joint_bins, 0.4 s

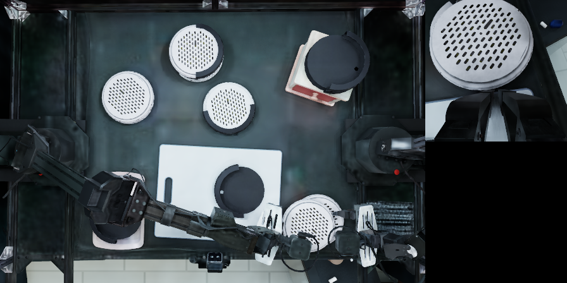R joints 80 -10 56 -35 43 106, -212 -349 32, -2 39 -92, -100 -3 1, 51. L joints -19 58 -50 6 49 -12, -220 -183 25, -11 -53 -84, -98 19 1, 4. Camera 2 -5 867, 3 1 -100, 0 -100 -1

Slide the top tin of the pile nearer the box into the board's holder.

119 120 127 133 130 113 209 129 116 142 128 125 128 12
